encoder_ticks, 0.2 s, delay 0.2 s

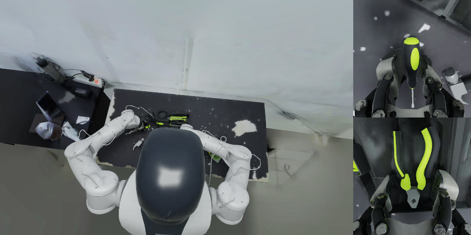R joints -34 -64 6 -93 -42 -12 67, 325 -8 28, 3 25 -97, 99 -14 0, 69. L joints 41 -43 -21 -87 42 -27 -54, 403 224 32, 11 -22 -97, -91 -41 -1, 24. Camera 67 -24 1252, 33 2 -94, 8 -100 1
1658,1321,2114,994,1571,1908,2810,69,2515,1553,1804,1063,2522,1745,1433,24

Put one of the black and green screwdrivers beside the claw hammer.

1667,1318,2105,995,1575,1913,2813,28,2518,1554,1805,1061,2524,1748,1436,37
